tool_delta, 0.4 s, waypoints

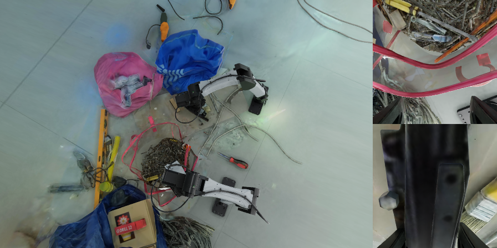R 59 1223 464, 9 100 1, 59 -6 81, 45. L -25 1036 41, -19 98 4, 78 12 61, 62. Camera 1281, 0 96 29, 100 0 0

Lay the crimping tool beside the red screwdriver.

R422483464502507402455 L500500501500500498499
